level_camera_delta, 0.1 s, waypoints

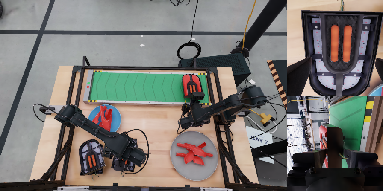R 289 939 419, 0 39 92, -2 92 -39, 41. L -98 900 81, -4 99 -10, -99 -3 16, 79. Camera 1034, 0 91 41, 100 0 0

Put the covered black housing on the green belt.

R505507503500504499459 L500500500500500500501
